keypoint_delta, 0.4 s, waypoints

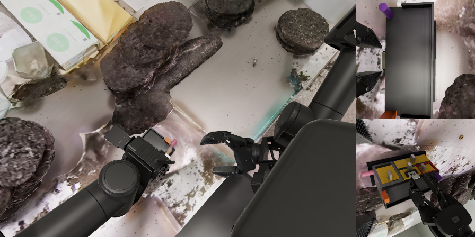R 70 781 143, -87 50 4, -36 -69 63, 108. L -73 809 98, -1 100 0, 63 1 78, 42. Camera 946, 0 95 31, 100 0 0

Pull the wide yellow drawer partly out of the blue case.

R500500500498497503502503497 L500479501505499509495500498
